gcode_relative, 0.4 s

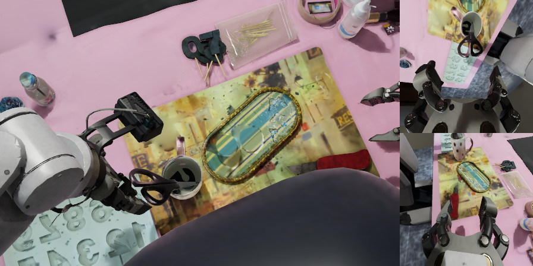R 270 -354 126, 20 88 -44, 97 -23 -1, 65. L 318 88 232, -6 -25 -97, -93 -33 15, 110. Camera 183 12 1005, 20 -8 -98, -38 -93 0

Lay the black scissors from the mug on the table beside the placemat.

T1 G91 G1 X0.3 Y0.0 Z0.2 A-0.1 B-0.1 C0.1 S65.0
T2 G91 G1 X-9.2 Y-9.9 Z-2.4 A1.2 B2.5 C-4.4 S108.2
